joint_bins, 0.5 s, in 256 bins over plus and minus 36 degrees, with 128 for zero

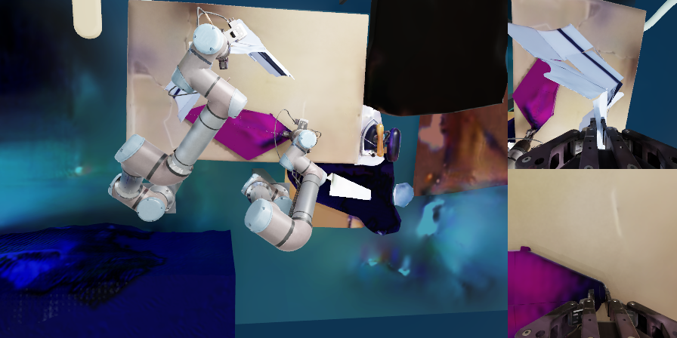R joints 54 -94 145 -141 -90 159, 337 -384 284, 0 0 -100, -24 -97 0, 19. L joints 54 -54 22 -68 -95 50, 655 -26 737, 9 -18 -98, 99 10 7, 9. Camera 419 1 1956, -15 -11 -98, 2 -99 11

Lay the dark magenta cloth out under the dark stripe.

136 142 114 128 128 124 0 128 128 128 128 128 128 0
